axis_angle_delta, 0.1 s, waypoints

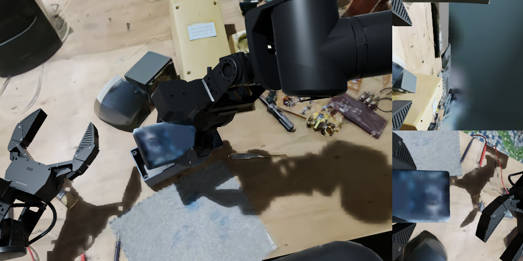R 367 4 171, -2 50 -86, 99 12 4, 83. L 477 172 191, 81 -58 -8, -57 -81 12, 108. Camera 146 20 813, 33 -10 -94, -29 -96 0

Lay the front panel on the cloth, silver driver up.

right position: -0.1 0.0 0.8; rotation: 0.99 0.00 -0.10 3.8; gripper: 4.1
left position: -0.7 -0.5 0.1; rotation: 0.57 -0.05 0.82 0.4
